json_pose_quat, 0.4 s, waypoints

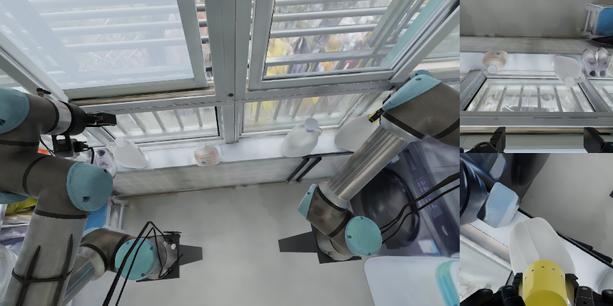R 568 -746 313, 4 3 -100, -52 86 0, 53. L 370 418 773, 45 2 -89, -2 100 1, 88. Camera -7 56 1339, 40 -2 -92, -9 -100 -1
{"right": {"position": [0.568, -0.746, 0.313], "rotation": [0.024, -0.268, 0.963, 0.009], "gripper": 0.053}, "left": {"position": [0.370, 0.418, 0.773], "rotation": [0.234, -0.009, 0.972, 0.008], "gripper": 0.088}}

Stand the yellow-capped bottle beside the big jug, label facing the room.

{"right": {"position": [0.568, -0.747, 0.317], "rotation": [0.025, -0.266, 0.964, 0.006], "gripper": 0.013}}
